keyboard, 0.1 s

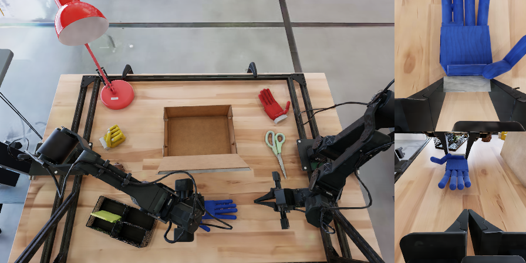R 213 780 87, -87 49 -3, -4 -1 100, 0. L -3 807 60, 46 89 1, 2 0 -100, 49. Camera 834, 1 92 40, 100 -1 0

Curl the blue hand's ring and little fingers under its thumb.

L> f2 s1 l1 x43
